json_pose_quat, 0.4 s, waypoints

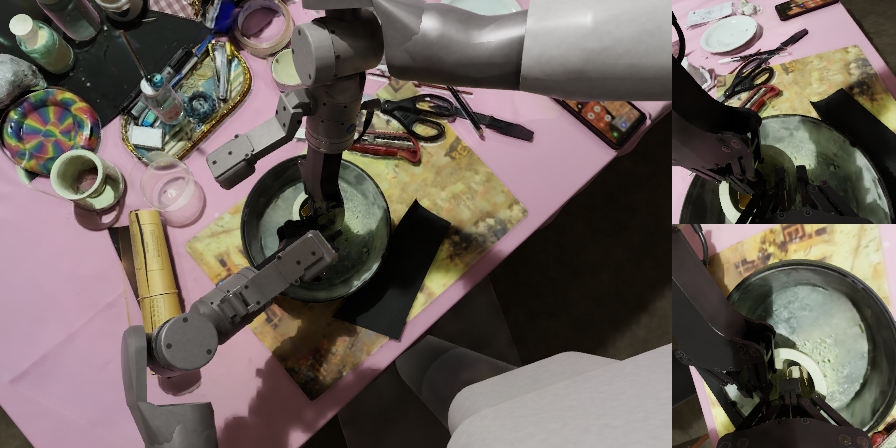R 327 147 107, -39 25 -89, 92 16 -36, 0. L 294 135 103, 33 -79 -52, -94 -30 -15, 11. Camera 202 167 771, 15 -6 -99, -32 -95 1
{"right": {"position": [0.327, 0.147, 0.107], "rotation": [0.236, -0.646, -0.725, 0.039], "gripper": 0.000}, "left": {"position": [0.294, 0.135, 0.103], "rotation": [0.234, 0.683, -0.542, 0.429], "gripper": 0.011}}

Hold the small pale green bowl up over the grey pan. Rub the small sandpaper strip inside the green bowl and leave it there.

{"right": {"position": [0.325, 0.142, 0.105], "rotation": [0.234, -0.646, -0.726, 0.040]}, "left": {"position": [0.293, 0.134, 0.104], "rotation": [0.235, 0.683, -0.543, 0.429], "gripper": 0.000}}
